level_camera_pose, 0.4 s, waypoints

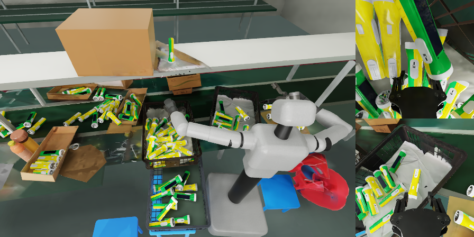R 707 976 1072, -51 67 55, 83 21 51, 50. L -1 1142 916, 19 98 -3, 70 -15 -70, 55. Camera 1195, 1 74 67, 100 -1 0
R677744518449567555583521551050 L500786479519598497570485430055

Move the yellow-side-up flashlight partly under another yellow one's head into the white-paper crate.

R677744518449567555583521551051 L500786479519598497569485430014
